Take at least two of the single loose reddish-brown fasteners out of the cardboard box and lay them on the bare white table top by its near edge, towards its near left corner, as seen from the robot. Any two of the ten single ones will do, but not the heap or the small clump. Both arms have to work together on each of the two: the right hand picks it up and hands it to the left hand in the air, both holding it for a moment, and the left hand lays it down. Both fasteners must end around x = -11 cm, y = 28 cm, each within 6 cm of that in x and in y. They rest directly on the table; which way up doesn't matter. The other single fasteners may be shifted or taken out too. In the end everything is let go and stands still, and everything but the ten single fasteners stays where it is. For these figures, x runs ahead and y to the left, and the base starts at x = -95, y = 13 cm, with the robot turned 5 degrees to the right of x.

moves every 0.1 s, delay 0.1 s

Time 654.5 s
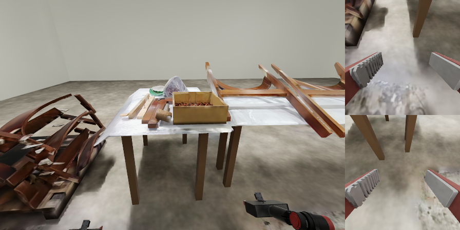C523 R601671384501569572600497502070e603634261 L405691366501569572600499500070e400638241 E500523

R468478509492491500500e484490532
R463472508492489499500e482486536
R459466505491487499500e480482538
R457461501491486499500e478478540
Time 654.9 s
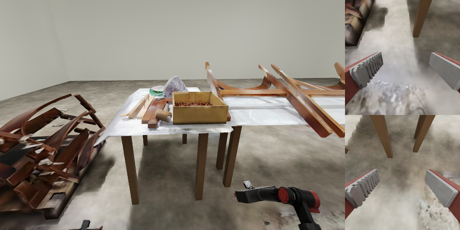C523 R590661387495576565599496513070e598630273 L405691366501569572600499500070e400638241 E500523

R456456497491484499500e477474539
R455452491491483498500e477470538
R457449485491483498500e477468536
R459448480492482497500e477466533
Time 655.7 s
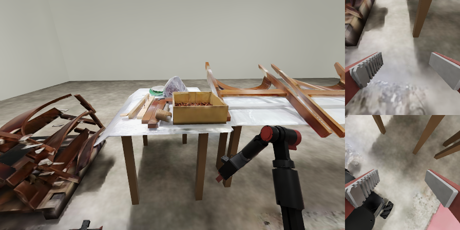C523 R556619376476591534579498561070e579603304 L405691366501569572600499500070e400638241 E500523

R481465471495487497500e486474512
R485472475496489497500e488478509
R490480481497492498500e491484506
R494489488498495499500e495491503
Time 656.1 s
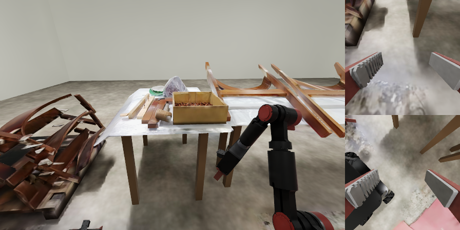C523 R549605365476594524568499573070e573593309 L405691366501569572600499500070e400638241 E500523

R497497494e498497501
R498500498
R498501498
R499501498
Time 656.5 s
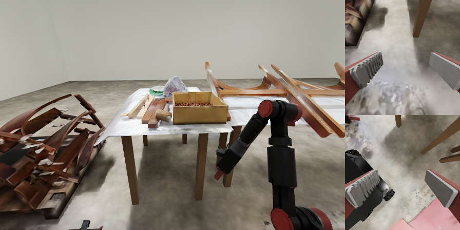C523 R548602363476594523566499575070e572591309 L405691366501569572600499500070e400638241 E500523

R499502498
R499502498
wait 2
L504496503500501500500e500500503
L514484512501504498500e499500511
L529466524503509497500e499499523
L544448532504513496500e498498534
L558433533505519496500e497495543
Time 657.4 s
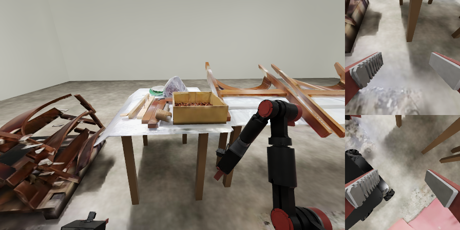C523 R548602363476594523566499575070e572590309 L412684371507568573600496493070e400638245 E500523

L570420528506525497500e497491549
L579409517508530498500e497487553
L584403501511535501500e497482554
L583404482513539505500e497478554
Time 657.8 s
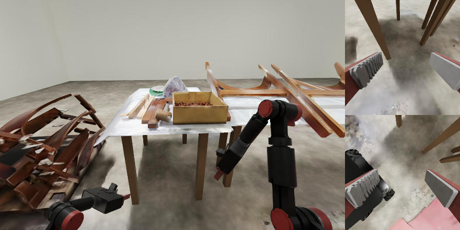C523 R548602363476594523566499575070e572590309 L446646381541559569587496451070e399633268 E500523

L575410464514541508500e497474552
L564421450516541510500e497471548
L550435442517539512500e497471542
L535451442516535513500e497471536
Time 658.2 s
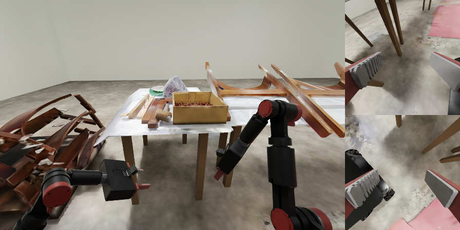C523 R548602363476594523566499575070e572590309 L476610364570554546543520412070e398622288 E500523

L522466448514530512500e498475529
L512479460511522509500e499481520
L506489477507512505500e499489511
L502496492503505502500e499495505
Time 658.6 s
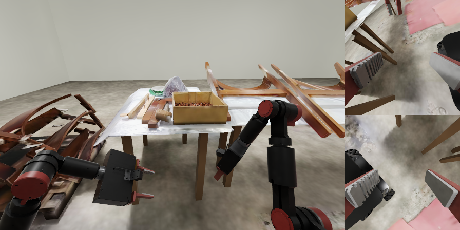C523 R548602363476594523566499575070e572590309 L484597345577558528503540409070e397613299 E500523

hold
hold
hold
hold
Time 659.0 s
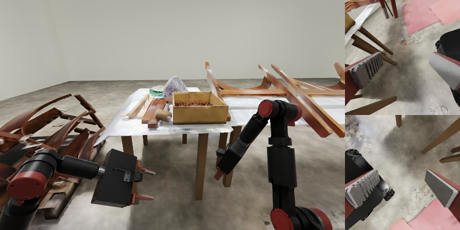C523 R548602363476594523566499575070e572590309 L485597343577558526499542409070e397612300 E500523

R500494500 L500494500500500500461
R499488500 L500488500500500500461
R500485501 L500485500500500500471
R499485500 L500485500500500500483
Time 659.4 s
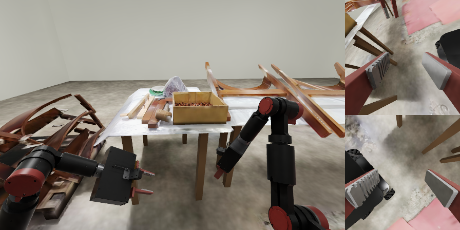C523 R547600363476595522565499576070e570588309 L484594343577558527499542409043e397610302 E500523

R500484500 L500484500500500500494
R500485500 L500485500
R500485500 L500485500
R500484500 L500485500
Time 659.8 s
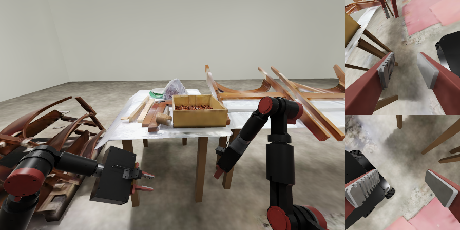C522 R542607366475594521565500576070e565595313 L480600346576558527500542409033e393617304 E500523

R500489500 L500489500
R500490500 L500489500
R500487500 L500487500
R500484500 L500485500
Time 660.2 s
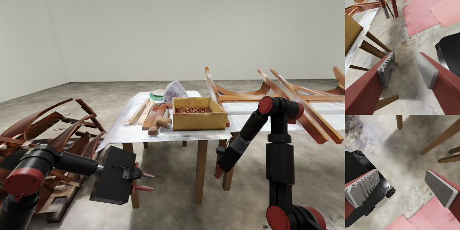C523 R546606361476595522565500576070e568594307 L483600341576558527500542409032e396616299 E500523

R500485500e495484498 L500485500
R500485500e495484498 L500485500
R499485500 L500484500
R500484500 L500484500
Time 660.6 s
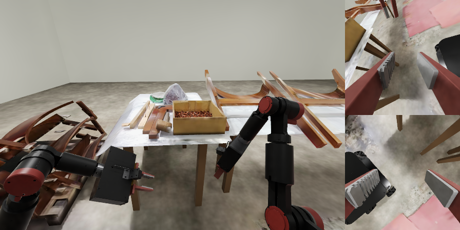C523 R546606361476595521565500576070e567594307 L483600341576559527500542409032e396616299 E500523

R500484500 L500485500
R500490500 L500490500
R500490500 L500489500
R500487500 L500487500
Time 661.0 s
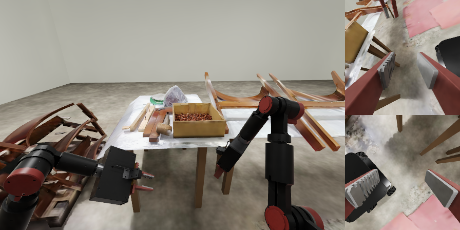C523 R547604364475595521565500576070e567592311 L484598344576558527500542409032e397614302 E500523

R500485500 L500484500
R500485500 L500484500
R500484500 L501485499
R500484500 L501485499
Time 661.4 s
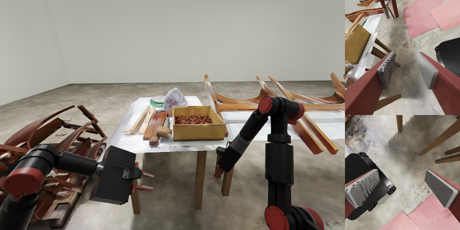C522 R545606362475595521565500576070e566594308 L482600342576558528500542409032e395616300 E500523

R500485500 L500484500
R500485500 L500484501
R500490500 L500489500
R500490500 L500490500
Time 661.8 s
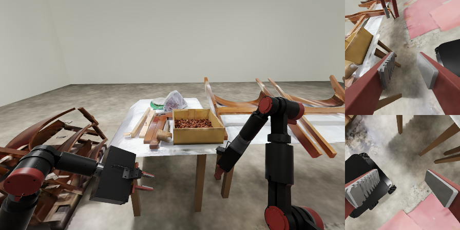C523 R547607360475595521565500576070e568594307 L484601340576558528500542409032e397617298 E500523

R500487500 L500487500
R500484500 L500484500
R500484500 L500484500
R500484500 L500485500
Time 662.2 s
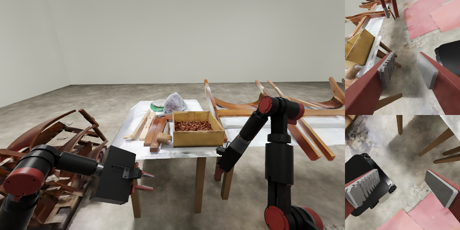C522 R546604357476595521565500576070e565591303 L482597337576558527500542409032e395613296 E500523

R500485500 L500485500
R500485500e495484498 L500485500
R500484500e495483498 L500484500
R499489500 L500489500
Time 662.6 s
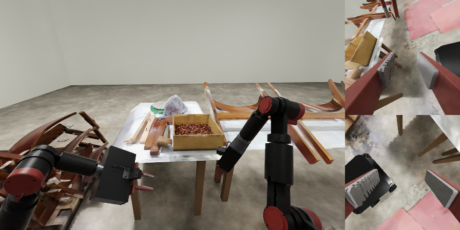C522 R544603362476595521565500576070e563590308 L480597343576559527500542409032e393613302 E500523

R500490500 L500490500
R500487500 L500487500
R500485500 L500484500
R500485500 L500484500
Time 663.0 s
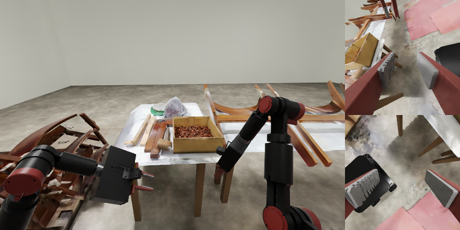C523 R544604361475595521565500576070e563591307 L480598341576559528501542409032e394614299 E500523

R500484500 L500485500
R500484500 L500485500
R500485500 L500485500
R500485500 L500485500
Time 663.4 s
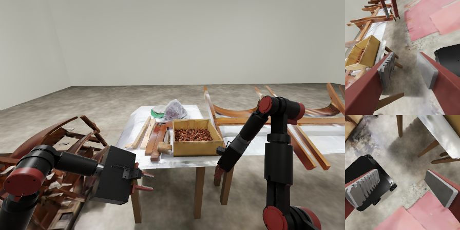C523 R546606360476595521565500576070e565593306 L483600341577559527499542409032e396616300 E500523

R500489500 L500489500
R500495500 L500495500
hold
hold
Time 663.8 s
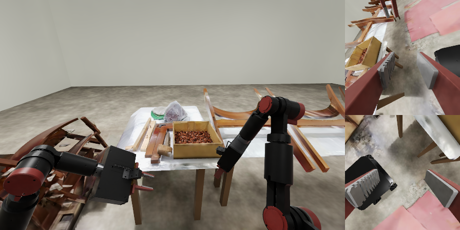C522 R542605363476595521565500576070e561592309 L479599343576559527500542409032e392615302 E500523

hold
E500622
E500622
E500578
E500521
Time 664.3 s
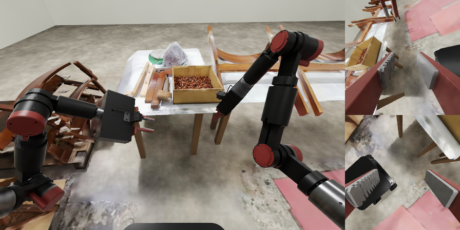C543 R551599358475595521565500576070e570586304 L488593338576559527500542409032e401609296 E500543

hold
hold
B505499501
B510499501
B515499501
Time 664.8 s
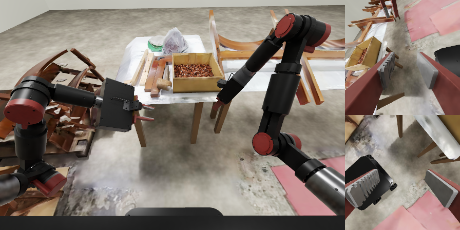C547 R551597358475595521565500576070e570585304 L487592338576559527500542409032e401608296 E500547

B518499501
B518498502
B518498502
B518498502
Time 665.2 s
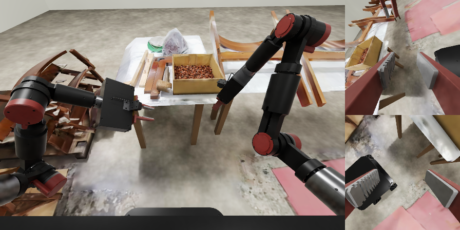C547 R544601358475595521563500577070e564589305 L481596337576559529502542409032e395612294 E500547

B519498502
B519498502
B519498502
B519498501
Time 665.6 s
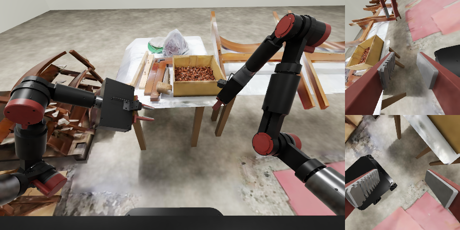C547 R544599355476595521565500576070e563586301 L481593336576559527500542409032e394609294 E500547

B519499501
B519499502
B519499502
B518498502
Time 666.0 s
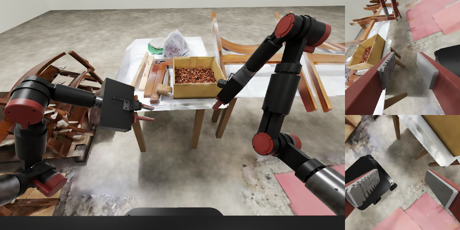C547 R547601355476595521565500576070e566588301 L484595335576559527500542409032e397611293 E500547

B518498502
B518498502
B519498502
B519498501
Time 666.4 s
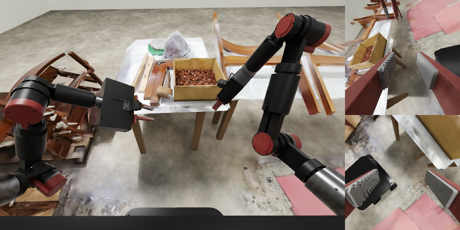C547 R542597359476595521565500576070e561584305 L479591340576559527500542409032e392607298 E500547

B519498502
B519498502
B519498502
B519498502
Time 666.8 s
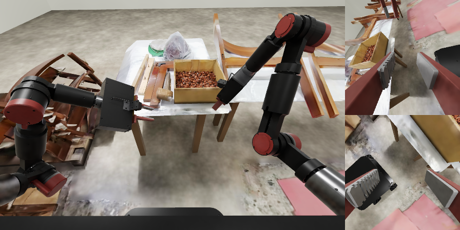C547 R545601356475595521565500576070e564589302 L481596336576559528500542409032e395612294 E500547

B518499501
B518499502
B518499502
B519498502
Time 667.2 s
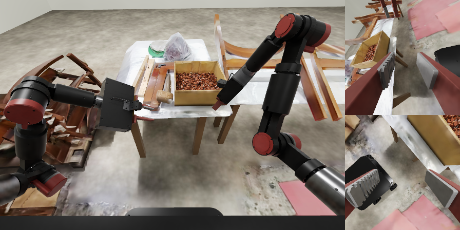C547 R548601358475595521565500576070e567588305 L485595339576559527500542409032e398611297 E500547

B519498502
B519498502
B519498502
B519498502
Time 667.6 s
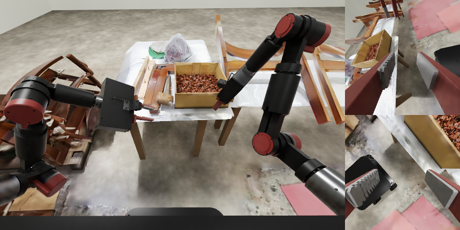C547 R545600357476595521565500576070e564588303 L482595337576559527500542409032e395611296 E500547

B519498501
B518498502
B518498502
B518498502
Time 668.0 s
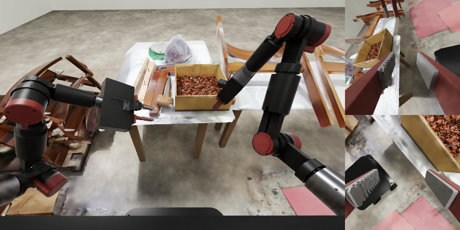C548 R545597356475595521565500576070e564584303 L482591337576559527500542409032e395607295 E500547

B519498502
B519499502
B519499502
B519499501
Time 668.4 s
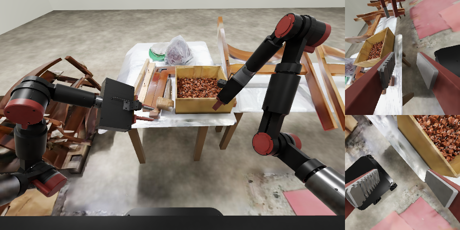C548 R544601357475595521565500576070e563588303 L480595337576559528500542409032e394611295 E500547

B519498501
B518498502
B518498502
B518498502
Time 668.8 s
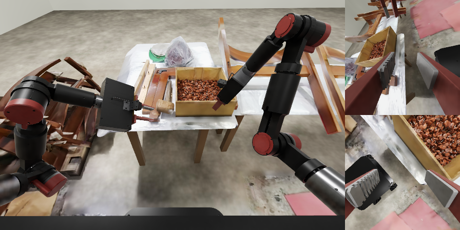C547 R544601363475595521565500576070e563589309 L480595343576559527500542409032e394611301 E500547

B519498502
B519498502
B519498502
B519499502
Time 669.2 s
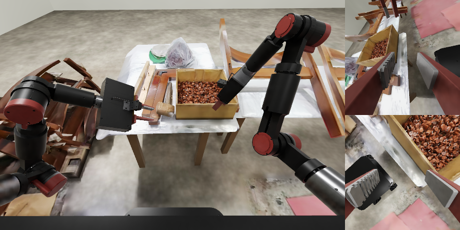C547 R546600362475595521565500576070e565587308 L483594342576559528500542409032e396610300 E500547

B519499502
B519499501
B518498502
B518498502
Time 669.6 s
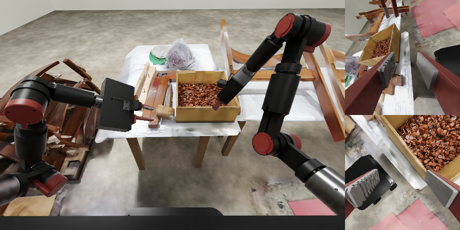C547 R542595358475595521565500576070e561583304 L479590338576559528500542409032e392606296 E500547

B518498502
B519498502
B519499502
B519499501
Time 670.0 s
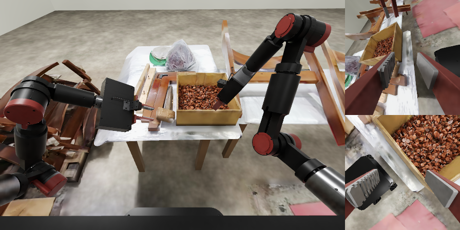C547 R544603364475595521564500576070e563590310 L480597344576559528500542409032e394613302 E500547

B519498501
B519498502
B519498502
B518498502
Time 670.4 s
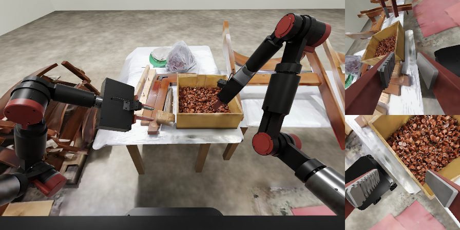C547 R544600360475595521564500577070e563588306 L480595340576559528501542409032e394611298 E500547

B518499502
B518499502
B519499502
B519498502
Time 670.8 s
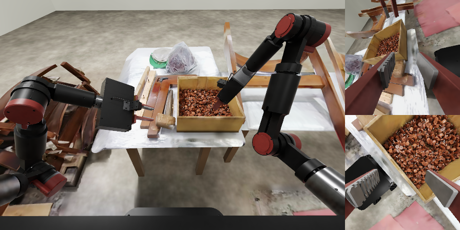C547 R547601358475595521565500576070e566588304 L484595338576559528500542409032e397611296 E500547

B519498502
B519498502
B519498502
B518499502
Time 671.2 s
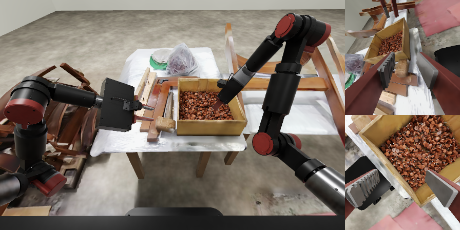C547 R546600356475595521564500577070e566587302 L483594336576559528501542409032e397610293 E500547

B518499502
B518499501
B519498501
B519498502
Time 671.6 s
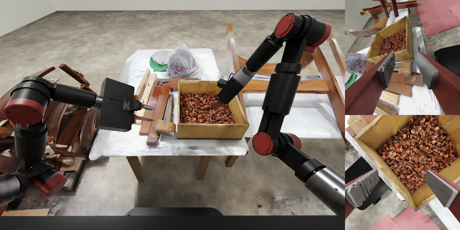C546 R544601362476595521565500576070e563588308 L481595342576559527500542409032e394611300 E500547

B519498502
B519499502
B519499502
B519499502
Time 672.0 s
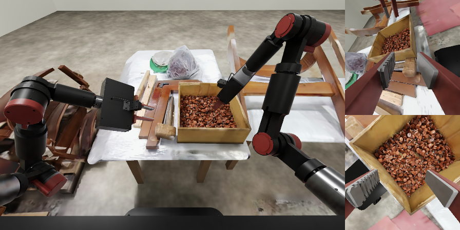C548 R540601355476595521565500576070e559588301 L477595336577559527499542409032e389611295 E500547

B519499502
B518499502
B518499501
B518499502
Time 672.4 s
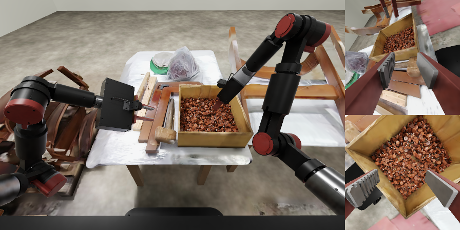C547 R546601359475595521565500576070e565588305 L483595339576559527500542409032e396611297 E500547

B519499502
B519499502
B519499502
B519499502
